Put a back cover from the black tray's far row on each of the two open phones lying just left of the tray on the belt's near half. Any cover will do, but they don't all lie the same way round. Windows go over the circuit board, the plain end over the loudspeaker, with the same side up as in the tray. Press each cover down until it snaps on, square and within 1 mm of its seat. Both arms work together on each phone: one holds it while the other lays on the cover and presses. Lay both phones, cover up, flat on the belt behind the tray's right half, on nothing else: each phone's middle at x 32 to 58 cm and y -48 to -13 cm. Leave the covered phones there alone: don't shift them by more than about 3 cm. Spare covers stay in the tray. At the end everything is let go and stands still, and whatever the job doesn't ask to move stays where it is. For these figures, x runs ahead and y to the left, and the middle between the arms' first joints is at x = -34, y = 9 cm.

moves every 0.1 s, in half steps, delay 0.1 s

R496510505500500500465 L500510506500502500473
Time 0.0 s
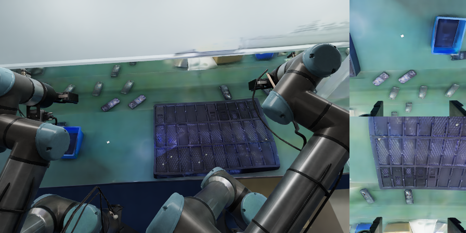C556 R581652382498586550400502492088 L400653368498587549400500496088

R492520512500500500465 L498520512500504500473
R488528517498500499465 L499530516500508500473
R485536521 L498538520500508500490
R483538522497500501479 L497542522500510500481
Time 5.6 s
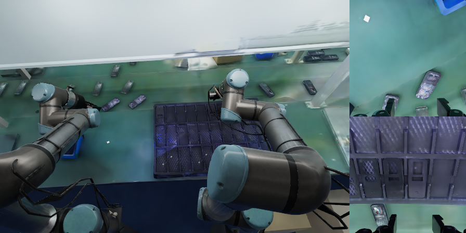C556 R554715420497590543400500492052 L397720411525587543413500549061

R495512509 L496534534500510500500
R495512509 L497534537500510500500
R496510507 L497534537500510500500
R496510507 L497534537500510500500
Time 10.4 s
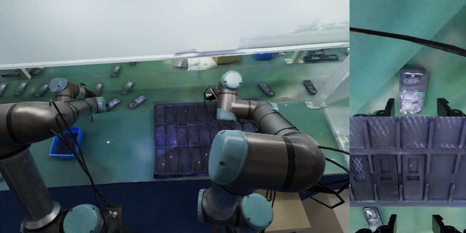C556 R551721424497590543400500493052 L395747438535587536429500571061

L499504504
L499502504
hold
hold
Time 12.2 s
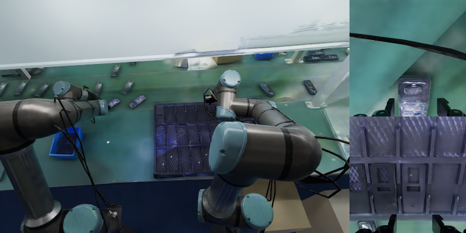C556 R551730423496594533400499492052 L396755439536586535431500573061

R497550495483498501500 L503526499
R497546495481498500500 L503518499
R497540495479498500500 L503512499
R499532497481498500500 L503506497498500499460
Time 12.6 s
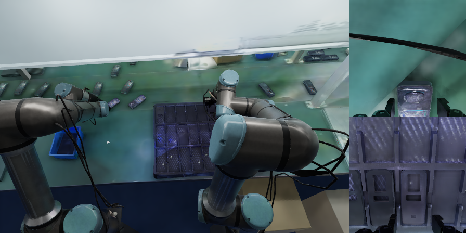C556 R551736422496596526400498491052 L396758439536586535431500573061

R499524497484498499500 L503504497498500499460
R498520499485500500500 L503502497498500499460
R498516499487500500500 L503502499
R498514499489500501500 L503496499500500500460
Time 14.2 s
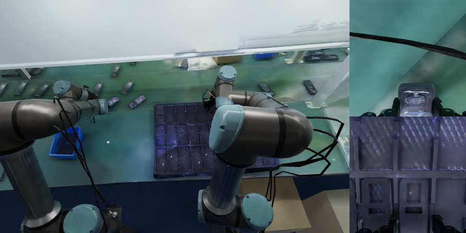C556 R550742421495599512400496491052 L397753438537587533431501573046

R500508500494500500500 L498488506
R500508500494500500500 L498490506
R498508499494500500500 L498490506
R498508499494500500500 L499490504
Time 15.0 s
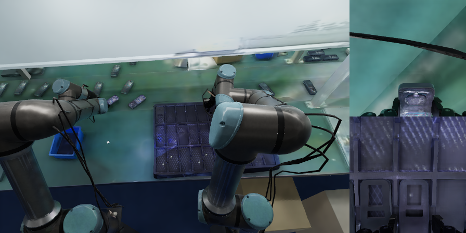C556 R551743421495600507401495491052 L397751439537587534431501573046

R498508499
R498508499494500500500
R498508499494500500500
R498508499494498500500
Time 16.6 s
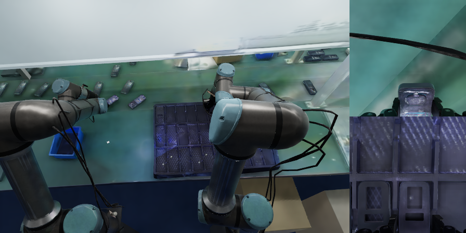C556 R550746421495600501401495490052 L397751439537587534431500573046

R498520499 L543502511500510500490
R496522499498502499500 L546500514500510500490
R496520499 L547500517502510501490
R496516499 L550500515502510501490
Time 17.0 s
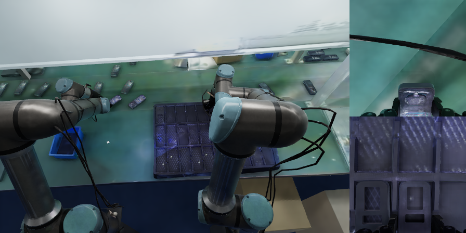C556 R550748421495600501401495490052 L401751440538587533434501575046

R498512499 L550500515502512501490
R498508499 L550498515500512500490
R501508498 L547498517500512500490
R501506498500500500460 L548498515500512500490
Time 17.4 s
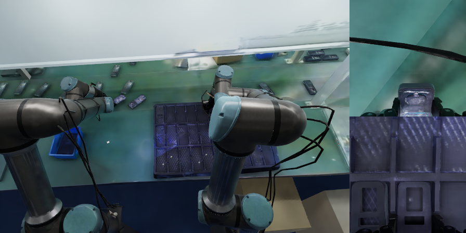C556 R550749421495600500401495491052 L408752442539587531438500578046

R501504498500500500460 L548498515500510500490
R501502498500500500460 L550498515500510500490
L550500515500510500490
R499500497500500500460 L550500515500512500490
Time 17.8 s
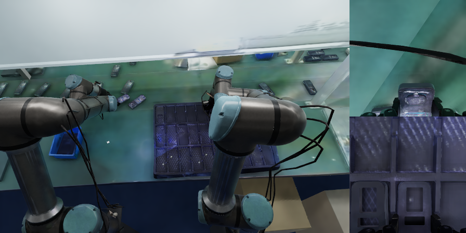C556 R550750421495600501401495491046 L412751443540587529441501581046

R499494497500500500460 L550500515502512501490
R499488497501500498460 L550500515502512501490
R499482497 L550498515502512501490
R501476498 L550498515500512500490
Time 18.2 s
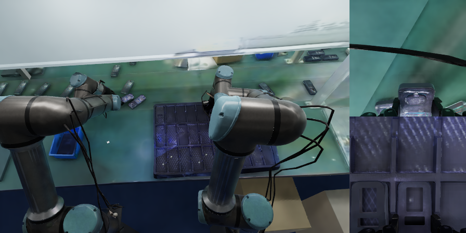C556 R550749421495600500401495491046 L419752445542587527445500584046

R500472500 L547498517500510500490
R501474504499494496490 L547498517500510500490
R501474509500486494490 L548500515500510500490
R500476513500480492490 L550500515500512500490
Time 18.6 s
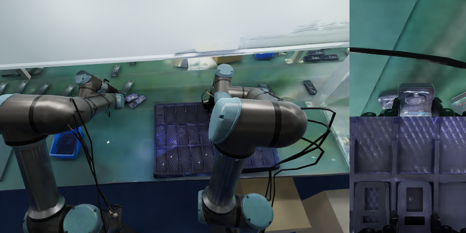C556 R550747421496600500401496490046 L424752446543587525449500586046

R502476515500476492490 L550500515500512500490
R502482520500466494490 L550500515500512500490
R503488524499458496490 L550500515500512500490
R502494528501452498490 L550498515502512501490
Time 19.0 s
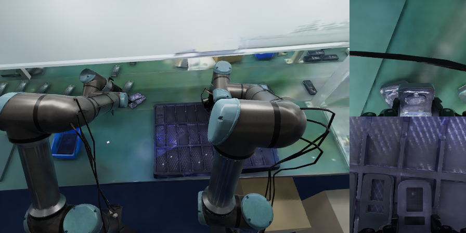C556 R550744422499600500402499480046 L430752448544587523453501588046

R501496530500448500490 L550498515502510501490
R503498530500446500490 L550498515502510501490
R503498530500444500490 L548500515500510500490
R503500530500444500490 L548500515500512500490
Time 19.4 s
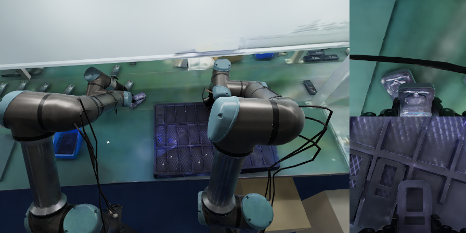C556 R551744426500600500409500457046 L436752449545587521457500590046

R503500532500444500490 L548500515500512500490
R503500532500444500490 L550500515501512498490
R503500532500444500490 L550500515501512498490
R503500532500444500490 L550498515500512500490
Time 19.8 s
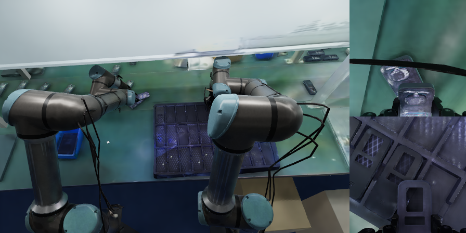C556 R551744430500600500420500440046 L441752451546587519461500592046

R503500532500444500490 L550498515500510500490
R503500530500444500490 L550498515500510500490
R505500531500442500490 L550500515502510501490
R503500530500442500490 L550500515502512501490
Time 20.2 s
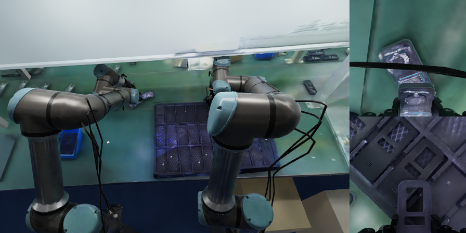C556 R552744434500600500436500423046 L447752452547587517465501594046

R504500533500442500490 L550500514502512501490
R503500532500444500490 L550500514500512500490
R503500532500444500490 L550498514500512500490
R503500532500444500490 L550498515500512500490
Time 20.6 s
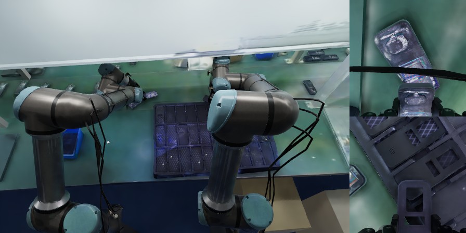C556 R552744438500600500460500409046 L453752454548587515470500595046

R503500532500444500490 L550498515500510500490
R501502536500452500490 L550500515500510500490
R501504538500460500490 L550500515500510500490
R500504542500468500490 L550500515500512500490
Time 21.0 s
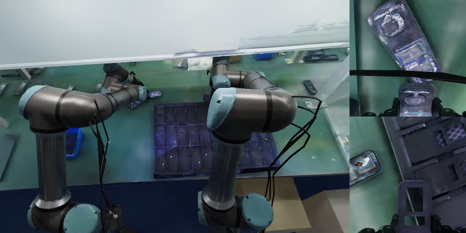C556 R552744441500600500478500402046 L458752455548587513474500596046

R499504544500472500490 L550500515500512500490
R499504544500474500490 L548498513500512500490
R498504541500480500490 L548498513500512500490
R498506539500484500490 L550498514502510501490
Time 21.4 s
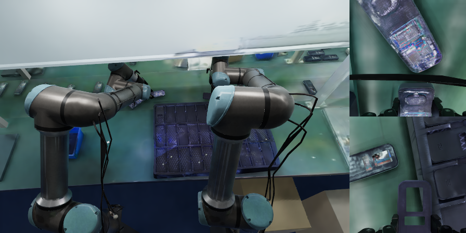C556 R552744446500600500491500400046 L464752457549587510478501598046

R497506537500488500490 L550500514503510499490
R497506537502490501490 L550500515503510499490
R498506535502492501490 L550500515500510500490
R497504529500494500490 L550500515500508500490
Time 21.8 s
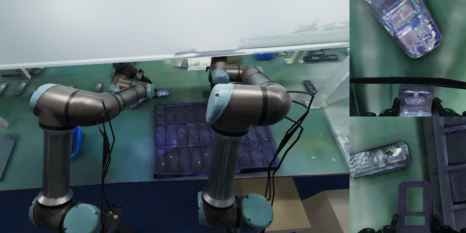C556 R552745452500600500497500400046 L470752458549587509483500599046

R497504522 L550500515500506500490
R497504518500496500490 L550500515
R497502516 L550500515500504500490
R498502514 L548498515
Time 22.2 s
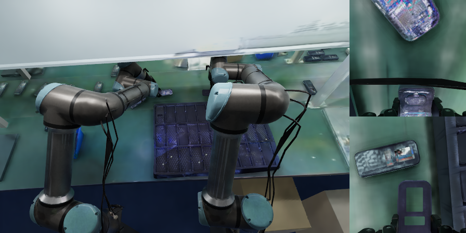C556 R552746454500600500499500400046 L476752460550587507485500599046

R498502512500496500490 L548498515
R498502512 L550500514500504500490
R498502512 L550500514
R498502512 L550500514
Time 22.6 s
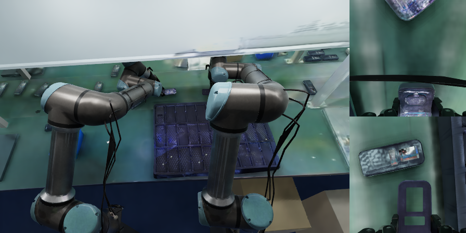C556 R552746456500600500500500400046 L481752461550587506486500599046

R498502512500496500490 L550500515
R498502512 L550500515
R498502512 L550500515502502501490
R496502511 L550500515
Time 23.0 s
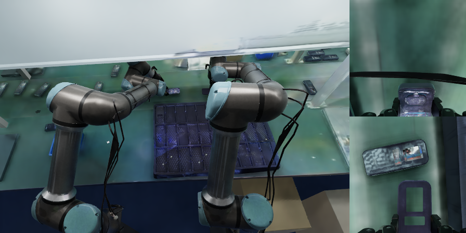C556 R552746457500600500501500400046 L487753463550587506487501599046

R496502511500496500490 L550500515502504501490
R496502511 L548500515
R498502512 L548500515
R498502512 L548500515
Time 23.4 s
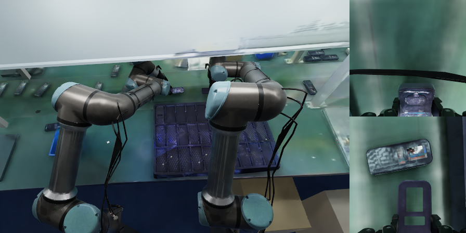C556 R552747459500600500502500400046 L492753465550587506488500599046

R498502512 L550500514500502500490
R498502512500498500490 L550500514
R498502512 L550498514
R498502508 L550498515500504500490
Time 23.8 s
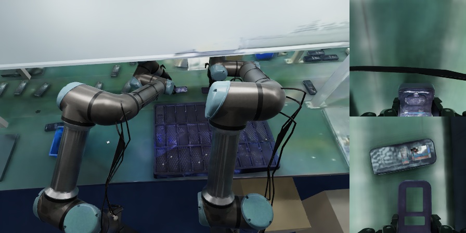C556 R551747460500600500503500400046 L498753466550587505489500599046

R498500506 L550498515
L550500515
L550500515
L548500515
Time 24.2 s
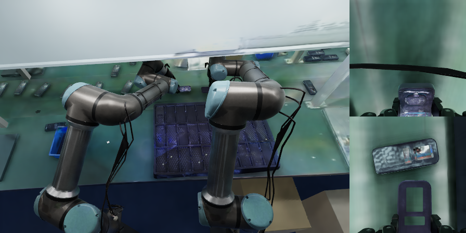C556 R551747461500600500504500400046 L504753468550587505491500600046

L548500513500502500490
L548500513
L550500514
L550500514500504500490
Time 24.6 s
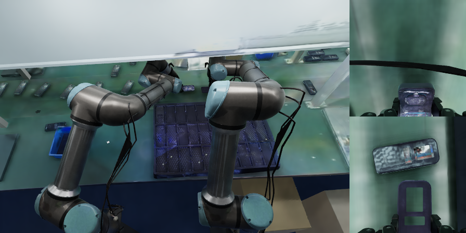C556 R551747461500600500504500400046 L509753469550587504491500600046

L550500515
L550500515
L548500515
L550500514
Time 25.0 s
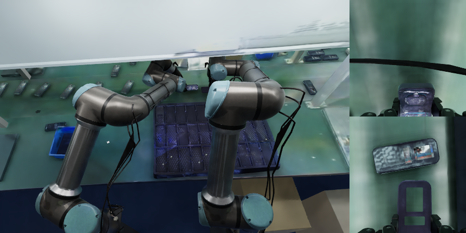C556 R551747461500600500504500400046 L515753471550587503493500600046

L550500514500502500490
L548500513
L548500513500504500490
L548500513
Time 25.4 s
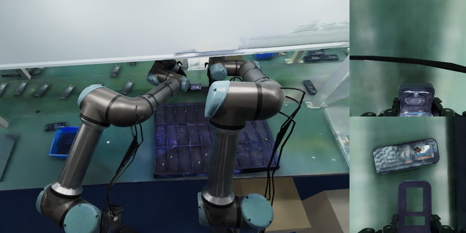C556 R551747461500600500504500400046 L521753473550587503493501600046

L546500514
L544500514
L540502512
L537502509502502501490
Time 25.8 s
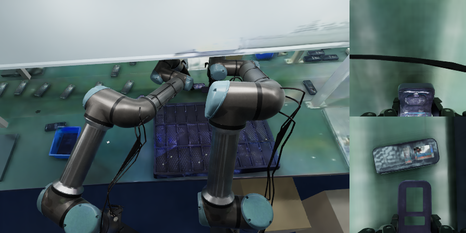C556 R551747461500600500504500400046 L526753474550587502494501600046

L529502507
L524502505
L519500506
L517500505
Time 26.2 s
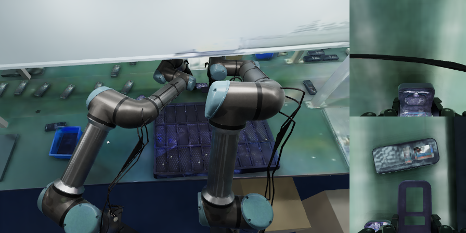C556 R551747461500600500504500400046 L529754475550587502495500600046

L515502505
L515502505
L513502504
L513504504
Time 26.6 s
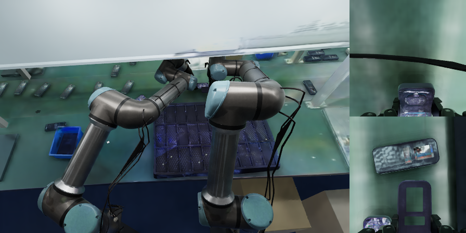C556 R551747461500600500504500400046 L531754475550587502495500600046

L513504504
L514504502
L514504502
L512506502
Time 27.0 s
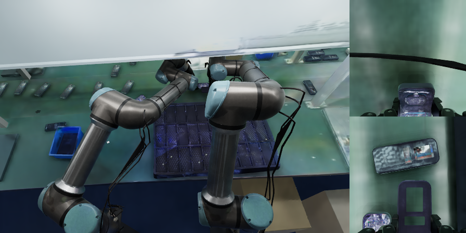C556 R551747461500600500504500400046 L533754476550587502495500600046

L512506502
L510508501
L510508503
L508506502
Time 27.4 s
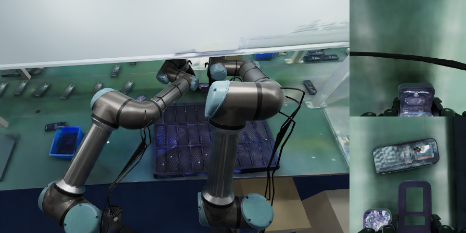C556 R551747461500600500504500400046 L534755476550587502495500600046

L508506502
L508504502
L508504502
L508504502
